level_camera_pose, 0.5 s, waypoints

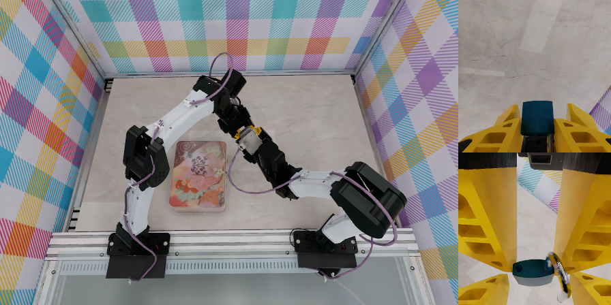R 64 768 457, -33 28 90, 75 -50 43, 44. L 45 749 463, 50 87 -3, 81 -46 36, 24. Camera 913, -1 89 45, 100 1 0
R516692364467528590575450543044 L511687366550587497581454536024

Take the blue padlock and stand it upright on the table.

R516692364466528590575450543000 L511687366550587497582455536000
